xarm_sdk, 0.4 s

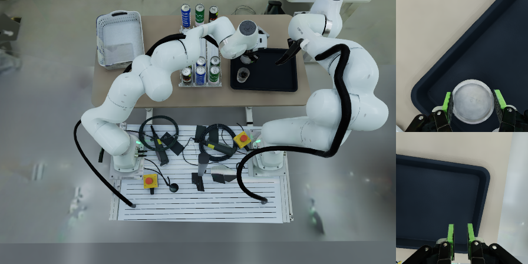R 438 -504 153, 0 0 -100, 8 -100 0, 19. L 471 -287 50, 22 -22 -95, -71 -70 0, 65. Camera -242 6 1151, 24 0 -97, -1 -100 0
right.set_servo_cartesian([437.9, -504.0, 153.0, -179.8, 0.2, 4.3])
right.set_gripper_position(194)
left.set_servo_cartesian([470.7, -286.7, 50.4, -179.9, -18.1, -45.7])
left.set_gripper_position(657)

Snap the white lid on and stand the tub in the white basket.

right.set_servo_cartesian([438.0, -504.0, 153.0, -179.7, 0.2, 4.4])
right.set_gripper_position(195)
left.set_servo_cartesian([415.2, -263.1, 102.6, -180.1, -17.9, -45.5])
left.set_gripper_position(248)
